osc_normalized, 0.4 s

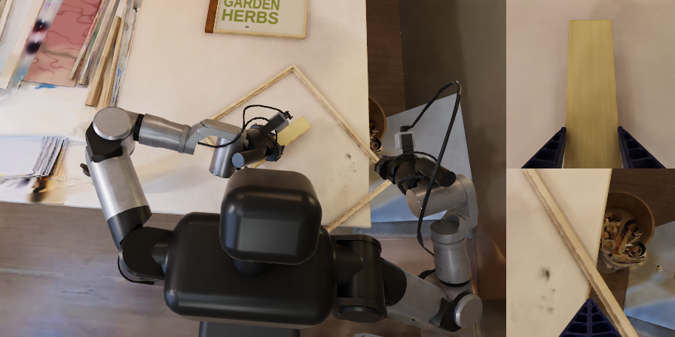R 331 -371 108, 63 12 -76, 19 -98 0, 0. L 383 -62 54, 45 -51 -73, -76 -65 -1, 46. Camera -24 0 1052, 30 1 -95, 7 -100 1

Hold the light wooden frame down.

[-0.001, 0.000, -0.002, 0.000, 0.000, 0.000, 1.00, -0.008, -0.016, -0.088, -0.001, -0.001, -0.002, 1.00]
